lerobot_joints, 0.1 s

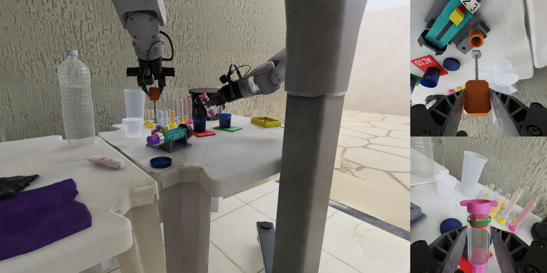R joints -40 -53 -20 -100 52 -5 -50, 427 2 128, 83 40 -38, 52 -81 27, 28. L joints -10 -16 45 -112 96 -18 -6, 424 232 181, 51 -33 -79, 55 84 0, 32. Camera -316 613 254, 75 -61 -27, -63 -78 -1
{"right_j1.pos": -40.3, "right_j2.pos": -52.6, "right_j3.pos": -19.6, "right_j4.pos": -100.1, "right_j5.pos": 52.1, "right_j6.pos": -5.0, "right_j7.pos": -50.0, "right_grip.pos": 34, "left_j1.pos": -9.5, "left_j2.pos": -15.6, "left_j3.pos": 45.4, "left_j4.pos": -112.1, "left_j5.pos": 96.4, "left_j6.pos": -17.9, "left_j7.pos": -5.8, "left_grip.pos": 38}

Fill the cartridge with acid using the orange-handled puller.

{"right_j1.pos": -30.6, "right_j2.pos": -43.8, "right_j3.pos": -22.8, "right_j4.pos": -111.7, "right_j5.pos": 59.4, "right_j6.pos": 14.2, "right_j7.pos": -38.8, "right_grip.pos": 0, "left_j1.pos": -9.5, "left_j2.pos": -15.6, "left_j3.pos": 45.5, "left_j4.pos": -111.9, "left_j5.pos": 96.5, "left_j6.pos": -18.0, "left_j7.pos": -5.9, "left_grip.pos": 0}
